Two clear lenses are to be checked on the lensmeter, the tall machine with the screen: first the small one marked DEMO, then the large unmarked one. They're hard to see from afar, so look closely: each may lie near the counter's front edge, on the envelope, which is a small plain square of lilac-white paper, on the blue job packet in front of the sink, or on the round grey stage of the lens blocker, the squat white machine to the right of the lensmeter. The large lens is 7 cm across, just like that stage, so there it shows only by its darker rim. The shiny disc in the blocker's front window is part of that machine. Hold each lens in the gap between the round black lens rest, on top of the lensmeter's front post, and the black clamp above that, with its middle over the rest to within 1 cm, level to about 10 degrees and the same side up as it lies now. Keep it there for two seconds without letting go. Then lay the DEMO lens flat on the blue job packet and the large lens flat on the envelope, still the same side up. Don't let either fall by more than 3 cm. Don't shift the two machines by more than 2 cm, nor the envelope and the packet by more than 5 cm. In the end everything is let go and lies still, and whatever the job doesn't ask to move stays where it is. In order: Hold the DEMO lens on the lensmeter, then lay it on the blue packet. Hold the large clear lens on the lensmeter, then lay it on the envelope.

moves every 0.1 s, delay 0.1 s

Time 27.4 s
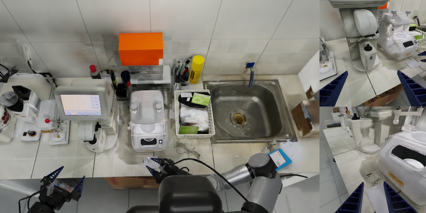C562 R493789324419528551553500585041e608736299 L414753306537525590593498462103e414696195

R533516498500503500500
R535515500500503500500
R535514498499503500500
R537512500500503500500
R536509499500502500500
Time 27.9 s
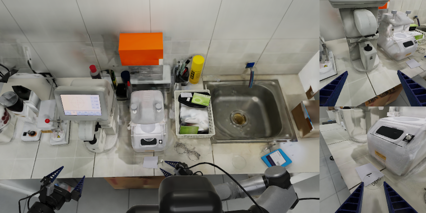C562 R510795323420527554556500583041e621736287 L414753306537525590593498462103e414696195

R537506501500503499500
R537503501500503499500
R536502500500504500500
R537502501500504500500
R537501501500505499500
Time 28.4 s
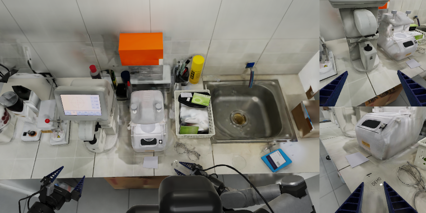C562 R528797323423527558560501580041e630729277 L414753306537525590593498462103e414696195

R538501502500505499500
R537500500500506500500
R538502501500507499500
R537502500499507500500
R538501502500508499500
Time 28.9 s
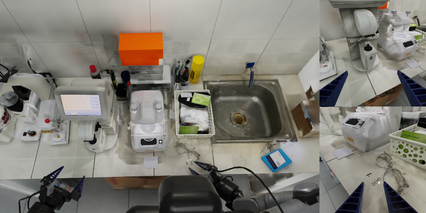C562 R547797325430527566568501573041e635721270 L414753306537525590593498462103e414696195

R538502502500509499500e506490483
R537501501500509500500e506492483
R538500502500510500500
R537500503500510499500
R537500503500511499500
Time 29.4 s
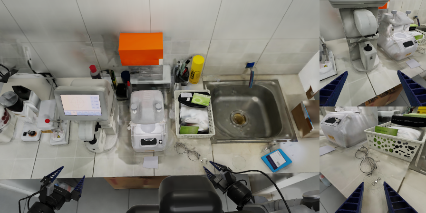C562 R564797326440527575578500562041e638717263 L414753306537525590593498462103e414696195

R538501502500511500500
R538501500500511500500
R538501500500511499500
R538501500500511500500
R538501501500511500500
